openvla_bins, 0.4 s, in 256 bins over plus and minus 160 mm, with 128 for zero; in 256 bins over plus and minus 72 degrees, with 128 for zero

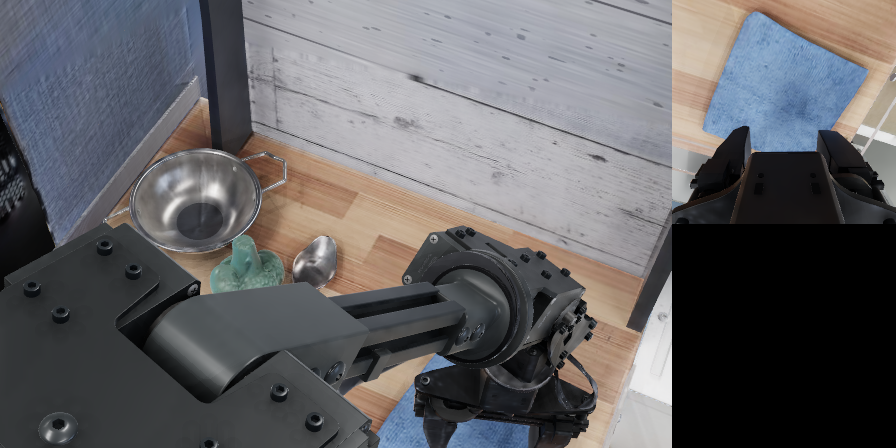R 94 128 628, -2 60 80, 99 11 -6, 50. Camera 626, 0 -59 -81

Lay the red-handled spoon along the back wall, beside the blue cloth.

80 100 131 127 138 143 255
